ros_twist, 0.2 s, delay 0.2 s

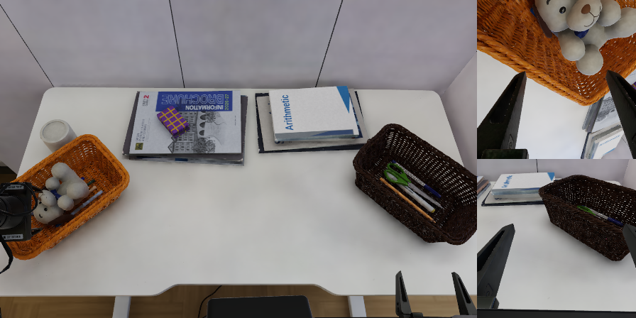R 122 -339 192, 100 -4 -2, -4 -100 1, 98. L 280 416 162, 39 -1 -92, 92 3 39, 73. Camera -1 19 873, 49 -2 -87, -2 -100 2

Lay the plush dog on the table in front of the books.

right_twist: {linear: {x: 0.000, y: 0.000, z: 0.000}, angular: {x: 0.00, y: 0.00, z: 0.00}}
right_gripper: {position: 0.098}
left_twist: {linear: {x: 0.059, y: 0.059, z: -0.031}, angular: {x: -0.56, y: 0.44, z: 1.00}}
left_gripper: {position: 0.072}
